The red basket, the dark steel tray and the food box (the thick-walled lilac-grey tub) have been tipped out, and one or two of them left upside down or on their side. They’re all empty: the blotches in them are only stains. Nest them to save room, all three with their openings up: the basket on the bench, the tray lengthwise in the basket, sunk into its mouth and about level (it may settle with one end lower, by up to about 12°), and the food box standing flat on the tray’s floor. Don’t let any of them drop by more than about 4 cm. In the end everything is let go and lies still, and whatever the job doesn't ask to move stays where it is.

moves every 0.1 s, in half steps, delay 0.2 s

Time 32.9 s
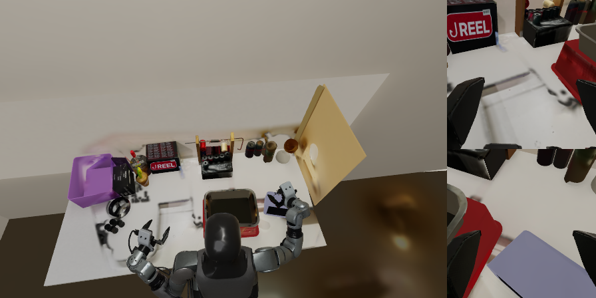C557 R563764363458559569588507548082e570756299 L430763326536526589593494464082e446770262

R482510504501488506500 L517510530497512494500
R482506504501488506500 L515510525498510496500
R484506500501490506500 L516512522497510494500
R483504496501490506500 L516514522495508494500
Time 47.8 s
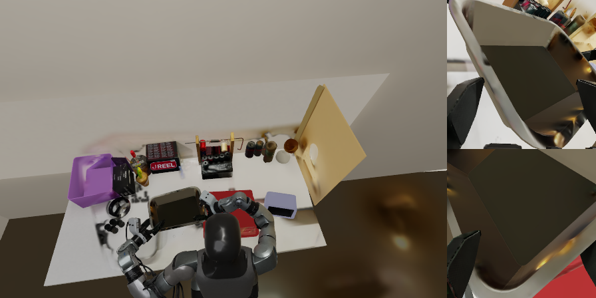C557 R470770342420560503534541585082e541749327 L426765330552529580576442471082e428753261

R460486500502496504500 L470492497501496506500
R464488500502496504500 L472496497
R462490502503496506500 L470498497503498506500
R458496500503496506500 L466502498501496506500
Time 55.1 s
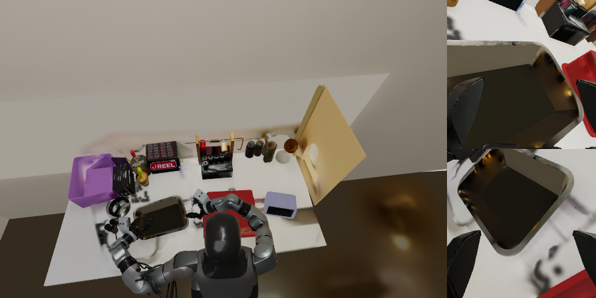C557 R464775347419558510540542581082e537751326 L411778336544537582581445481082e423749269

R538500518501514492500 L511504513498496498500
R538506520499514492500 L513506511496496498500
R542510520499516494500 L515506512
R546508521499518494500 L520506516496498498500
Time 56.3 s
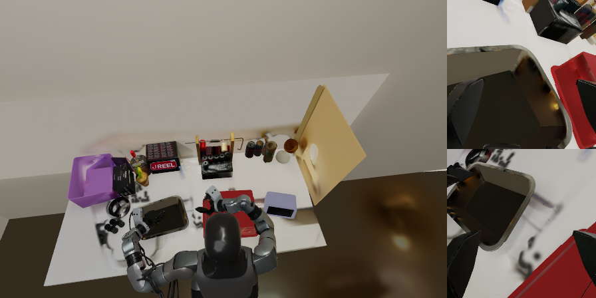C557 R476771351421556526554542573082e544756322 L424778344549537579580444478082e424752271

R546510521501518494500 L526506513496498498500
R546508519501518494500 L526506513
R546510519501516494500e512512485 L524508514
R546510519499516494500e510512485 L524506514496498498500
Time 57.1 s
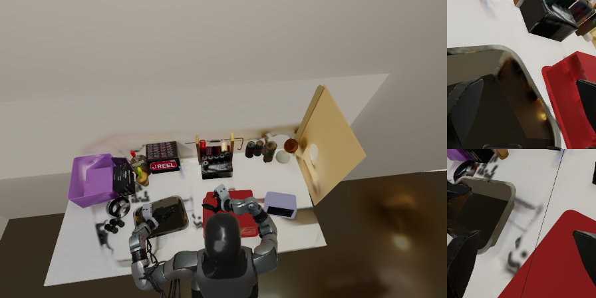C557 R485769355424553538563543565082e549759317 L435779348551539577578442477082e425755273

R548514517499516492500 L527504509
R548512517499518492500 L527506509e509518511
R546514515499516494500 L527506509496498498500
R546514515499516494500 L525506509
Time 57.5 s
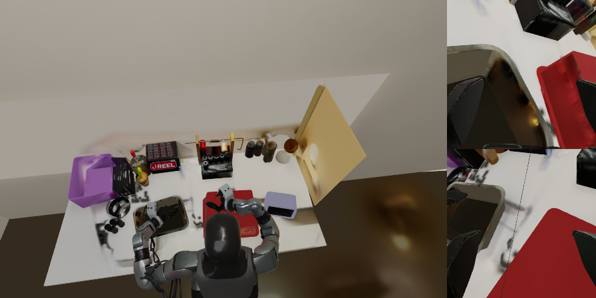C557 R490769357427553544567543561082e551760316 L440779350552539576578442476082e426757274

R540514514499514492500 L517506508
R542514514499514492500e507508487 L521506506496498498500
R544516514499514492500e507508485 L525506505
R548518515499516492500 L529506507494498499500
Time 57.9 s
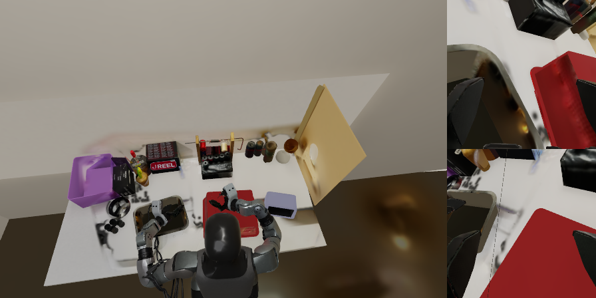C557 R493769358429551549570544557082e553761313 L445779351553539575577441476082e427759276

R550518517501516490500 L529504507494498499500
R550518517499516490500 L531504507494498499500
R550516515499518492500 L531506505
R548516515499518492500 L531506507496500498500
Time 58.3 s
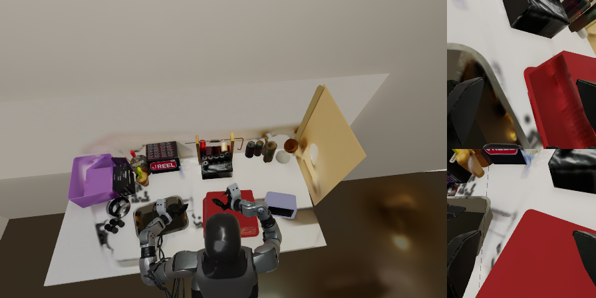C557 R498769359431550553573544553082e554762311 L451779353554541574577441477082e428761277

R541518512499514490500 L523506506
R542518514499514490500 L523506504494498499500
R546520513497516490500 L526506503494498499500
R550518513497516492500 L532504503494498499500
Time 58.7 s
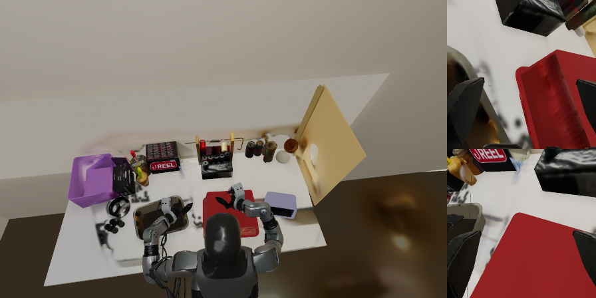C557 R502768361434548558575545548082e555763309 L455779353554541573577440477082e430763279

R550518513497516490500 L532506503494498499500
R547518511497516490500e505506485 L532506503494500499500
R547518511497516492500e503508486 L533506505494500499500
R549520511497516490500 L535508504494500499500
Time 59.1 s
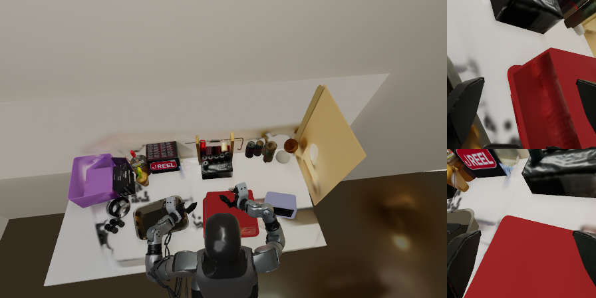C557 R506768363438547562578546543082e556763307 L461779354555542572576439478082e431765280

R543522510497514490500 L526508501494498499500
R539522506495514490500 L526508501494498499500
R543520506495514490500 L528506501494498499500
R545520507495516492500 L532504503494500497500e524520516
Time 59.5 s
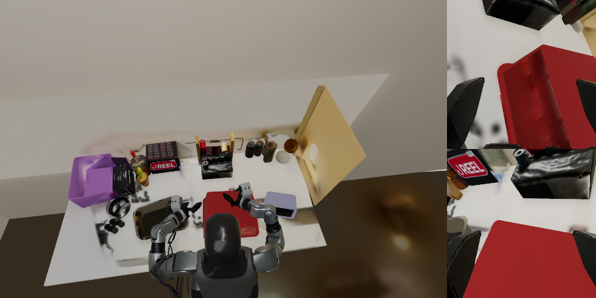C557 R510768364441547566580547538082e556764306 L466779354556544571576438478082e433767282

R545520507495514492500 L534506502494500497500e526520515
R543520508495516492500 L534508500494500499500
R545520507495516492500 L532508501492500501500
R545520507495516492500 L536506500492500499500
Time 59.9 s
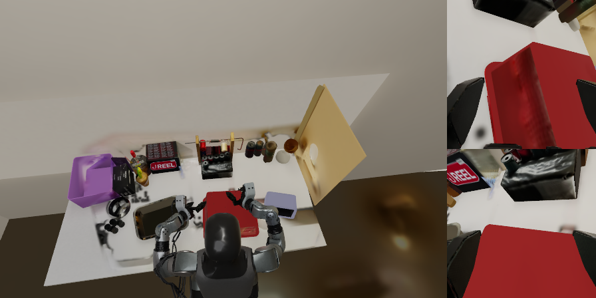C557 R515769365445546570582548532082e557765304 L472780355556544570575437480082e437769285

R539520504495512490500 L528506501494500499500
R543522504493514491500 L516506498
R549524505491518493500 L506504499
R553524507491520495500e501506486 L504502502
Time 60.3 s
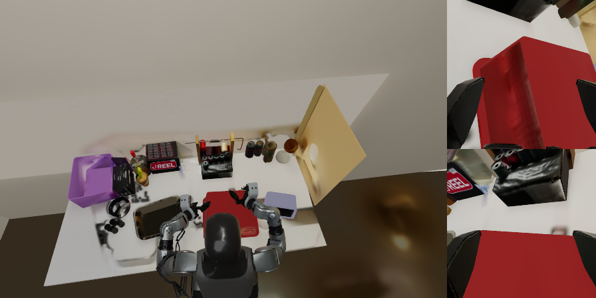C557 R519769366450546573583549526082e557765302 L476780355557546568574436481082e439771286

R553524505492520497500e499506486 L502502502e515510505
R551528503489518495500 L502502502e517510504
R551532503487520493500 L498504500
R544532501485518495500 L496504500
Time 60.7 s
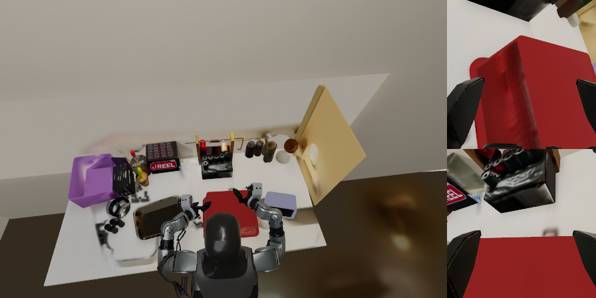C557 R524770367456545577583553517082e557767301 L477780355558546568574435481082e440771287

R540532498486518497500
R536530496486516499500
R534530496486514499500
R528526495487510495500
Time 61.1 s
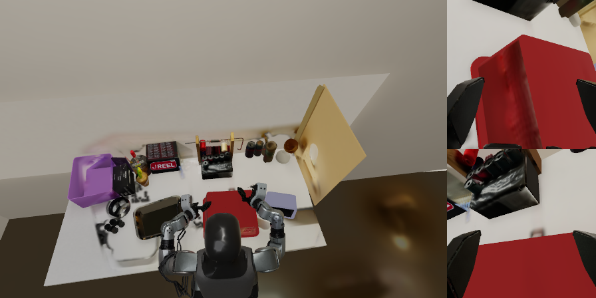C557 R529771368462547580583556507082e556767299 L477780355557546568574436482082e440772287

R523530494486510497500
R521532492484510500500
R523534490484510500500
R523532490484508498500e491506495
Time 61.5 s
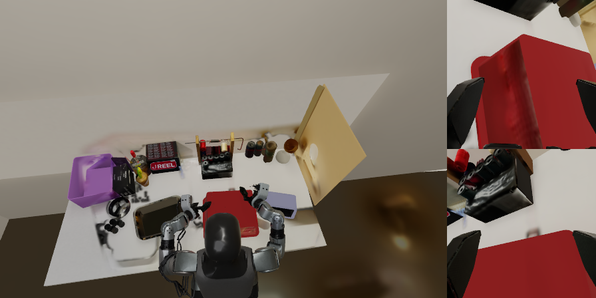C557 R531773368465549580581559500082e555768299 L477780355557547568574436482082e441772287

R521532490484508498500e490506497 Le510506503
R519530490486506497500 Le512506503
R519526492487506495500
R515528490486504497500
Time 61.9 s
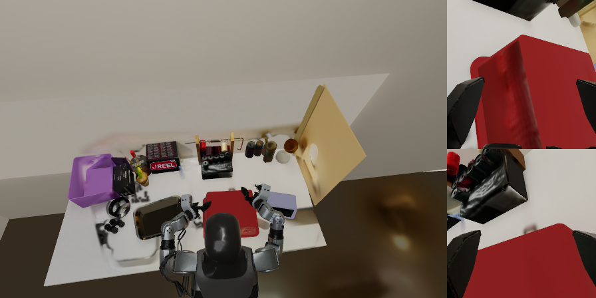C557 R532775368467551579578562492082e553769298 L477780355557546568574435481082e441772287

R513530489484504500500
R511530487484504500500
R511530487484506500500
R511530487484506500500e490506497
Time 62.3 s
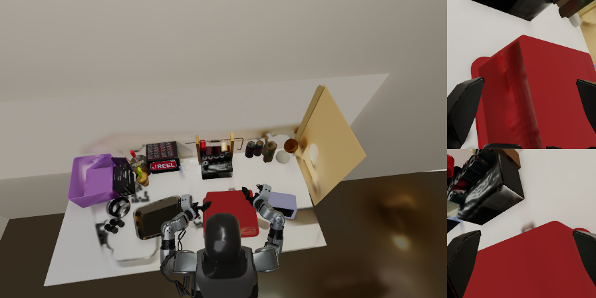C557 R533776367467553578575565488082e552770298 L477780355557547568574436482082e442773287

R513532487484504500500e488506499
R513530487484502498500
R511524489487500495500
R507518489491498493500
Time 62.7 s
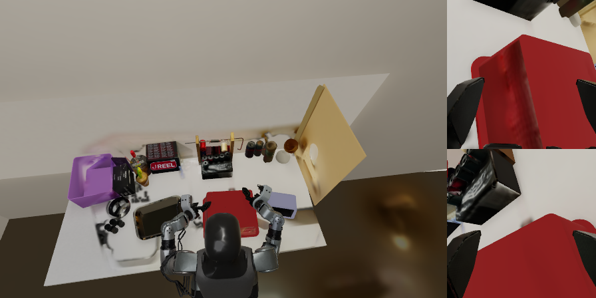C557 R533779366468556576571567480082e550770298 L477780355557547568574436482082e442773287

R505516491493498493500
R507516491493498493500
R507516491495498492500
R507514493495498490500
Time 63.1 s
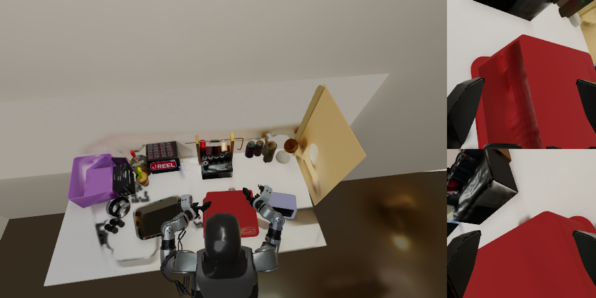C557 R533779366468557576571568479082e550771298 L477780355557547568574436482082e442773287

R505514493495498492500
R503512494495498494500
R504508496
R502504498
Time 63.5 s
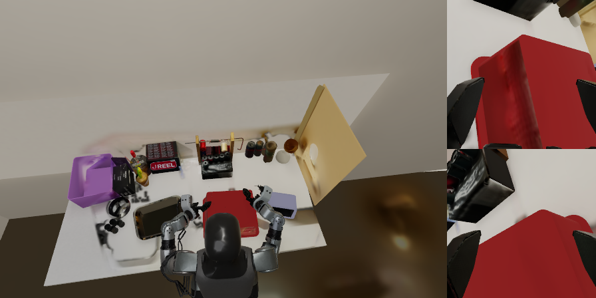C557 R534780365469559575573565479082e550770298 L477780355557547568574436482082e442773288

hold
hold
hold
hold
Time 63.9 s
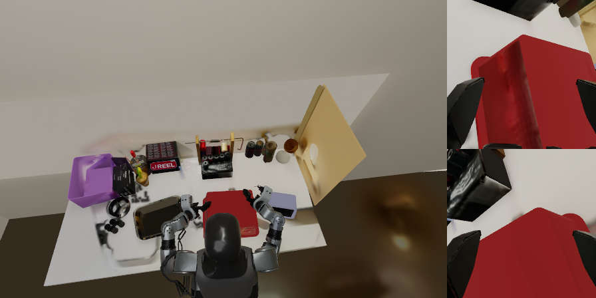C557 R534781365469560574574564478082e550770298 L477780355557547568574436482082e442773288

R498508502494500501500 L504510504
R498516504490500501500 L509518507
R499520506488500499500 L511522509
R497518506488500499500 L511522509
R497514506490500499500 L511518507
R497512506492500501500 L511516507
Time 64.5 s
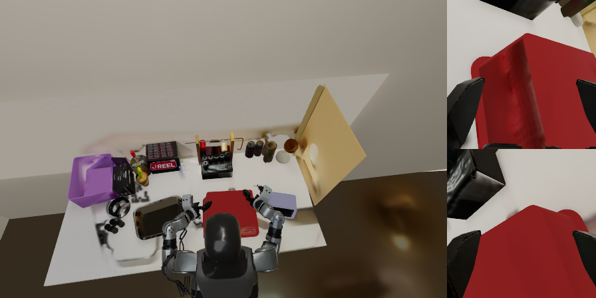C557 R534785365470565569574562474082e550770299 L478783356557547568574436482082e444774288

R499512506494500501500e483500514 L511514505
R499512506494500501500e481500514 L513512505
R503512506494502499500 L513512505
R504512504494502499500 L511510505
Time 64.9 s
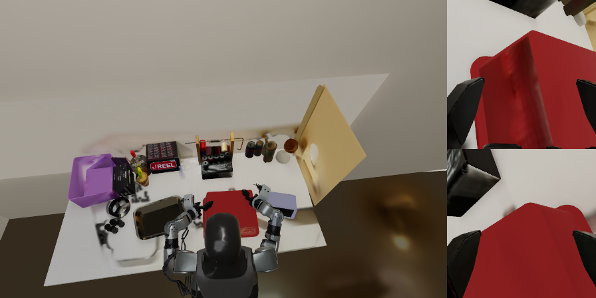C557 R533787366469568566573561471082e549770301 L479786358556547568575436482082e445774288

R500510504 L508510503
R502508504496500498500 L508506501
R500508504 L510504501
R498508502 L512504501
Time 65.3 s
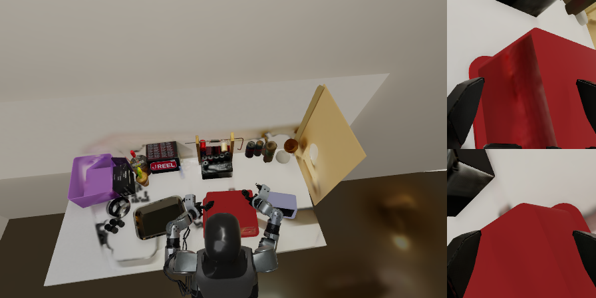C557 R533789366469571564573560469081e548769302 L480788358556547568575436482082e446774288

R496508502 L514504501
R496510502 L514504501
R496510500 L512502499
R494508501e484504500 L512500499
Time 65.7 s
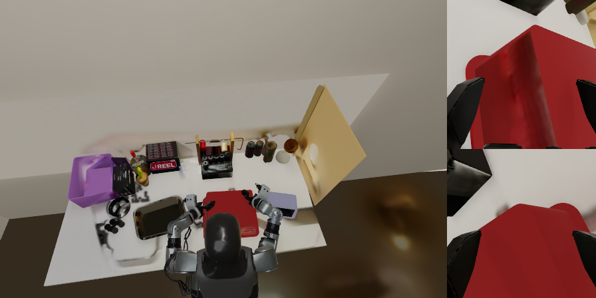C557 R533790366469571563574560469081e548770302 L482789359556547568575436482082e447775288

R490504501e482504500 L514500499
R490502499 L516500500
R492502499 L516498500
R492502499 L514496499
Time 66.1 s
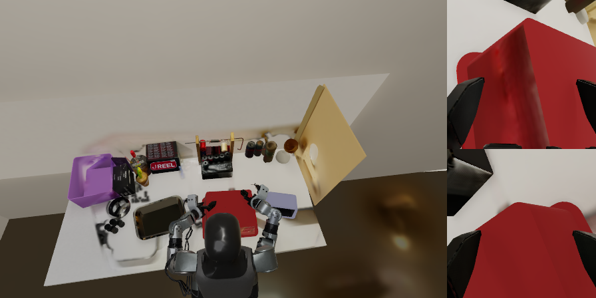C557 R532791366469571564573561468081e546770302 L483789359556547568575436483082e448775288

R494502499 L512496497
R496502498 L512496497
R496502498 L512496497
R496502498 L512496497
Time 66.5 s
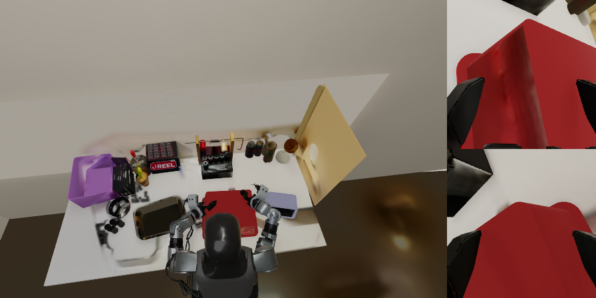C557 R532791366470571564573560468081e546770302 L483789359555547569576437484082e448775288

R496502498 L512496497
R496502498 L510496497
R496500498 L510496497
L508496497
R496500498 L508496497
R494502499 L506496497
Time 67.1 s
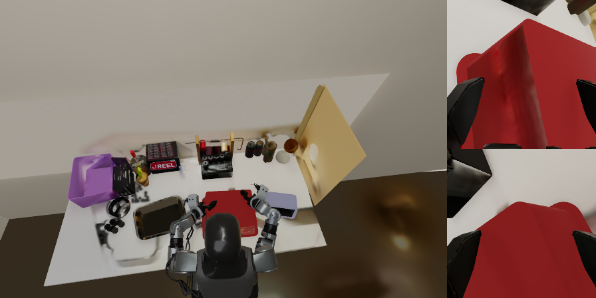C557 R532791367471571564573560467082e545770302 L483789359555548569576437483082e448775288

R494502499 L506496497
R493478495515492505500 L506478495508504499500
R493456489531486507500 L506458495514508501500
R490434483541478510500 L504440496518508502500
R484420486547474511500 L499438494519508504500
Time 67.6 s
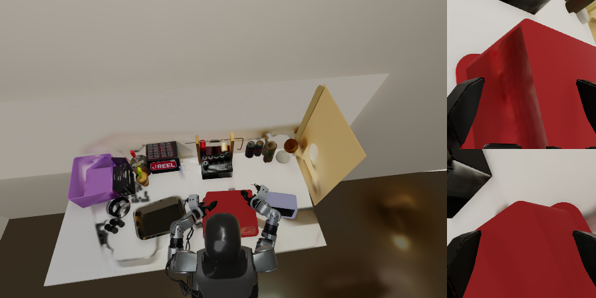C557 R533790366470569566574560470082e546770301 L484788358556546569576438480082e448775288

R480414486545472511500 L497436494521510504500
R480414484545470511500 L495436494521510506500
R482416480543466508500e546488477 L497434494523512506500
R481418476541464504500e552482479 L497434492523512506500
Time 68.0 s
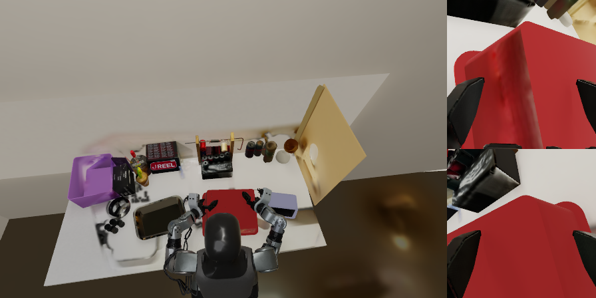C557 R533780363460552576575566494082e550771296 L484777357559540570576443469082e445774290

R477420476538462500500 L495436492523514508500
R473422475536460498500 L489438495521514508500
R475432470529460489500 L491444495519518508500
R475438468524460483500e555458504 L493448493517520508500
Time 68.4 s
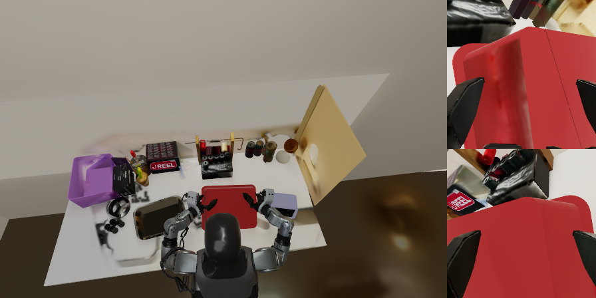C557 R532767361445535576574562526082e560767293 L483766357563534570576455454082e440770294

R473432469518462482500e564442512 L491444493517518512500
R473428471514464482500 L489440495519516512500
R473438475515472488500 L492450497527512511500
R478450478517478490500 L495462494531510509500
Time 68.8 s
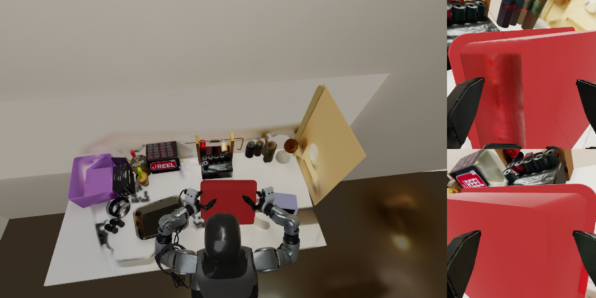C557 R531759358438537569577547544082e568760295 L483758355568532566574466441082e436766297

R478468478521482494500e517484486 L496480496541506510500
R478474480529484493500e510496477 L494492499545504509500
R480484486534488495500 L494498503549502509500
R481486488538490494500 L495496507553504509500
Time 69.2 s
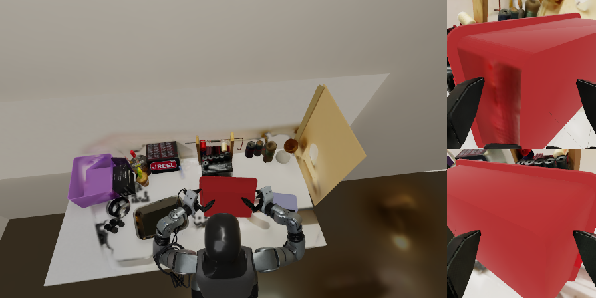C557 R530755355437540567578534553082e572755296 L481754354569525568572483433082e435765295

R487488491542492494500 L499496506553504511500
R487490491545494491500 L501498506555504510500
R487490495551494489500 L499500506554502513500
R487492495553492486500 L497504506552502513500
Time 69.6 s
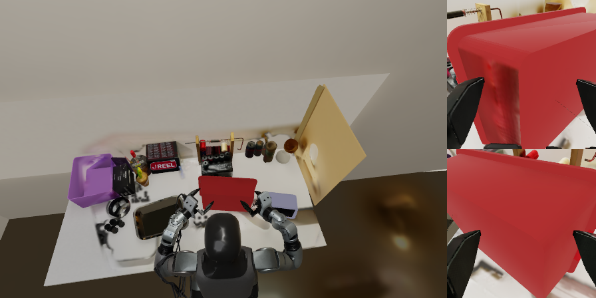C557 R529756354438530572578520559082e569760288 L480756355569510572572504430082e437770284

R488494497553494486500 L497508506548500513500
R486496497549494489500 L495514507539498512500
R488496497539494490500 L496514502529498511500
R487498495535494490500e489502475 L496512502525498511500
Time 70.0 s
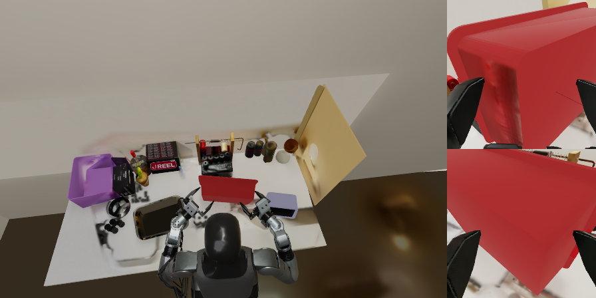C557 R529758355441513579580497560082e564764276 L480758357569491572571528435082e441773280

R489500493533494491500 L496512502523496510500
R489502493531494493500 L496514502523496510500
R489500495527494493500 L498510500521498510500
R489500493523494494500 L498510500517498508500
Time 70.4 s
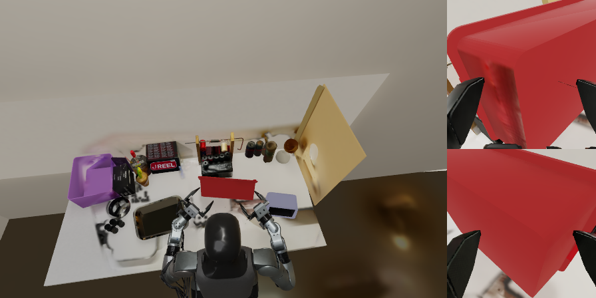C557 R529760355441504581580485559082e561765272 L480760358568485572571537440082e444774279

R491502493521494494500 L498508500515498509500
R491502493521496494500 L498508502515498509500
R491502493523496492500 L498508502515498509500
R491502493523496492500 L498510502515496507500
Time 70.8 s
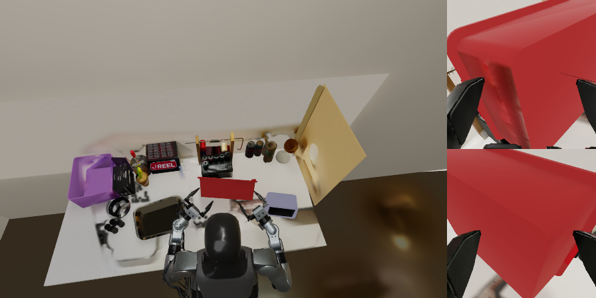C557 R529761356442495581580477556082e558767271 L479761358568481571571543444082e446775280

R491500493517494494500 L500508500513496507500
R491498495517496494500 L498506500513496507500
R491498495519496494500 L498506500513498507500
R489500495521496494500 L498508500513498507500
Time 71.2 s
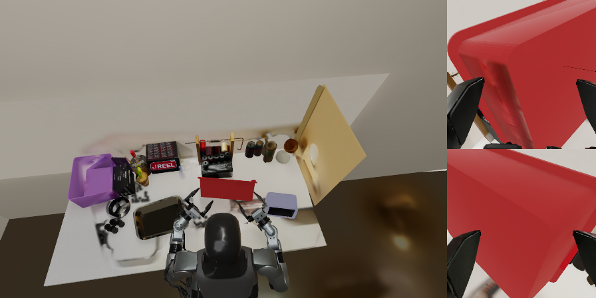C557 R528763356442489581579470553082e556768271 L479763359567478571571548448082e447775281

R489502495521496492500 L498510500513496507500
R491502493523496492500 L498508500513496509500
R491500493519496492500 L498506500513496507500
R491496491514494495500 L498504498509498507500
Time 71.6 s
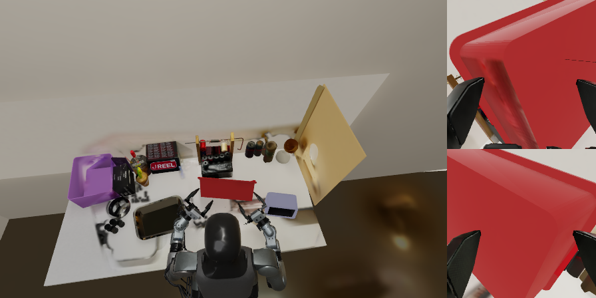C557 R528764357443482580579463548082e554770272 L479764360566475571571552452082e448776282

R491494493508494495500 L498502498507498505500
R491492493506494495500 L500500498505500506500
R491492493506494495500 L498500498504500504500
R491492493506494495500
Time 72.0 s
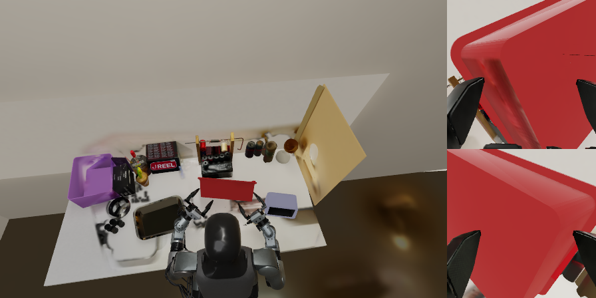C557 R528765356443479580579460546082e553770273 L479765360566474571571554454082e448776283

R491492493506496497500
R494494497
R496496496
R496496496 L504500498
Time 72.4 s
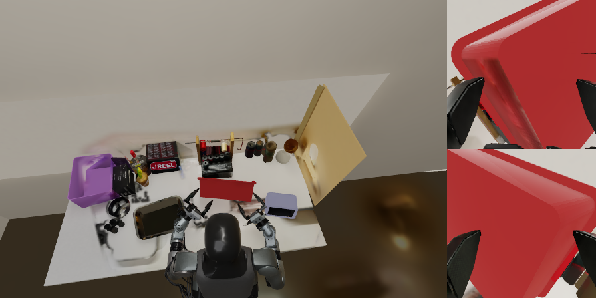C557 R528764356442479579578459547082e553770273 L478765360565473571571555455082e448776283

R496496498 L504500498
R496508498 L504512498498500504500
R496522498 L504524498498498504500
R496526498502498498500 L504528498
R495524488 L503526488498498502500
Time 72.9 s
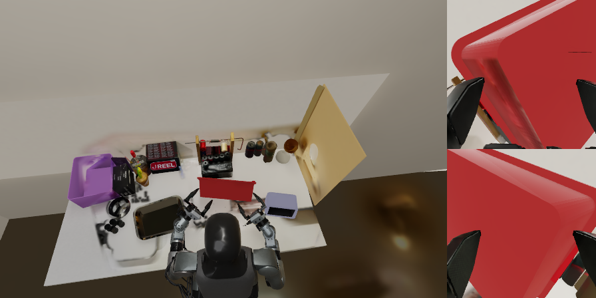C557 R528765356442478578578458546082e553770273 L478766360565474572570556456082e449776282

R494520477 L502522478
R493520471502498500500 L501520472498500502500
R494516479 L502510480
R494516479 L502508478500500502500
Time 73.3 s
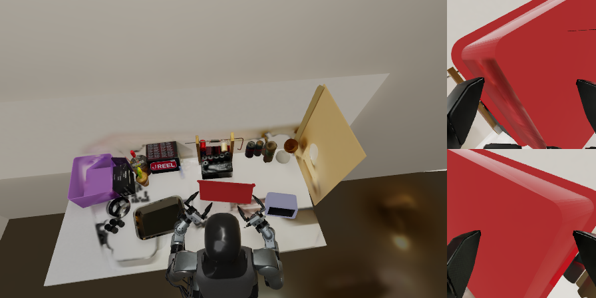C557 R527768354442478578578457546082e552771273 L478770358564476573571556456082e449776281

R493516473 L501506474
R493520467 L501510468500500502500
R493520467500500498500 L501514468
R493520471 L501514472498498502500
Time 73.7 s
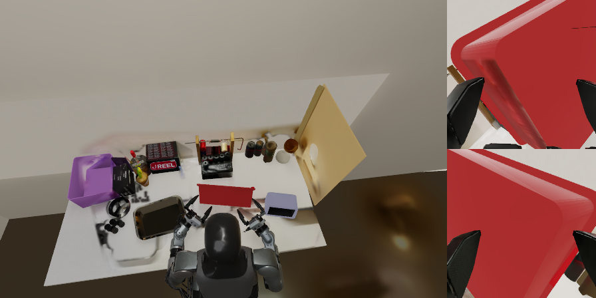C557 R527770350442476578578456545082e551770270 L478772353564476573570556457082e449776276

R493526475496498498500 L502522476492496505500
R496532478492496499500 L502530480487494507500
R496538478490496499500 L502538482483494508500
R496544480488498499500 L502542482481494508500
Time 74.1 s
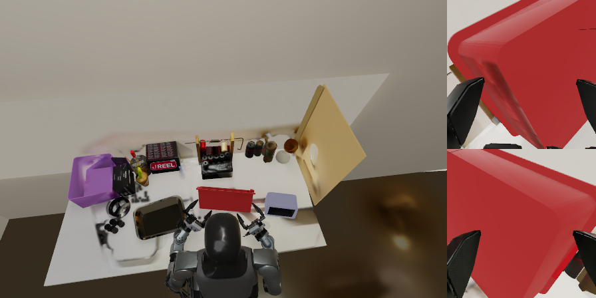C557 R527772346442475577578456544082e550770268 L477774349562478575571557458082e450775272

R496550480480498500500 L502544484475494509500
R498550482476496500500 L502544484469494509500
R498548484474496501500 L503540486469494509500
R503550486470496503500 L503542486467496509500e517492470
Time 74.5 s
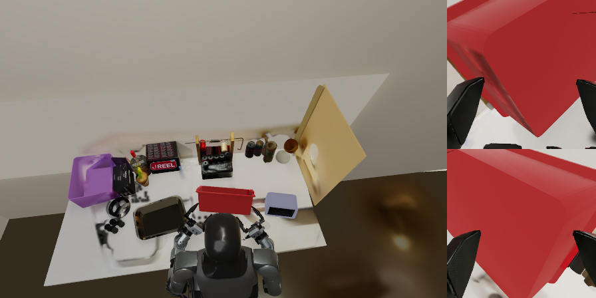C557 R526777343440478577577458548082e550769267 L477779346559489580570555455082e451774266

R503548486470498503500 L505540485465496508500e517492472
R501540486474498503500 L503534486471498507500
R501540488472498503500 L501532486469498507500
R501538488472498503500 L502532484468498505500
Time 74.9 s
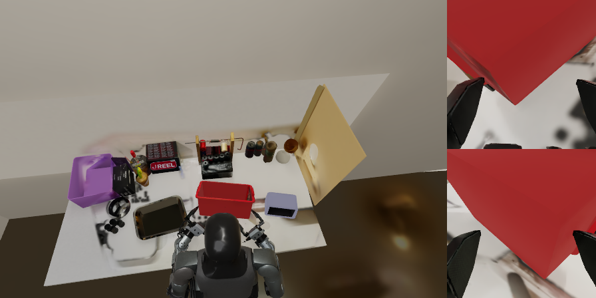C557 R526784341438489578576466555082e551768265 L477785344557508582569549447082e453773262

R501534488474498503500 L505528485470498503500
R501532488476500502500 L505526485472498503500
R503530488478500502500 L505526485474498503500
R503530488478500504500 L505526485474498503500
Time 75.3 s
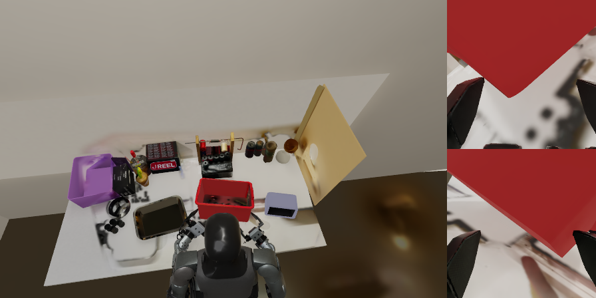C557 R526788340437498578575474560082e552767264 L477789342555524580568542440082e454772260

R503528490480500504500 L505522487478498500500
R501526490480500502500 L505520487480498500500
R501524490482502502500 L505520487482498500500
R503524490482502502500 L505518489482498500500
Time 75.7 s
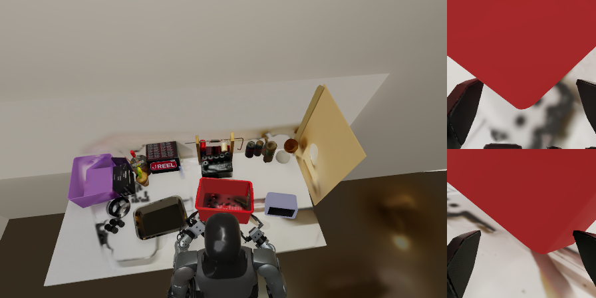C557 R526792338436505577575480563082e553767263 L477793341553535577569536437082e454772259

R503522490484502502500 L505516489484498500500
R503520492486500503500 L505516489486498499500
R503518492486502503500 L505514489488498499500
R503518492488502501500 L505512491488498499500
